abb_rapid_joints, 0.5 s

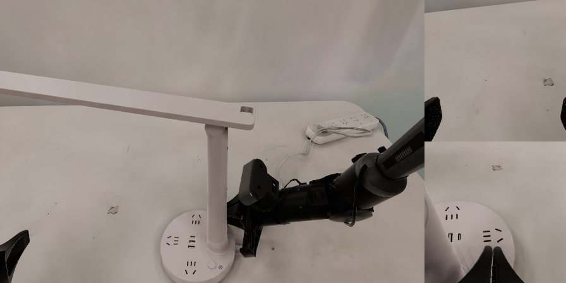R joints 9 111 -36 -72 -57 22, 271 -36 62, 18 86 -47, 97 -22 -3, 0. L joints 0 1 -3 4 35 1, 177 299 151, 90 2 -43, -2 -100 -8, 100. Camera 0 -27 474, 77 1 -64, 0 -100 -1
T_ROB_R: MoveAbsJ [8.9,110.5,-35.5,-72.3,-57.2,21.5], vmax, fine, tool0;
T_ROB_R: g_MoveTo 0.0;
T_ROB_L: MoveAbsJ [0.5,1.3,-3.0,4.5,35.2,1.2], vmax, fine, tool0;
T_ROB_L: g_MoveTo 99.8;

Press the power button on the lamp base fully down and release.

T_ROB_R: MoveAbsJ [9.5,115.3,-35.2,-68.0,-58.5,15.0], vmax, fine, tool0;
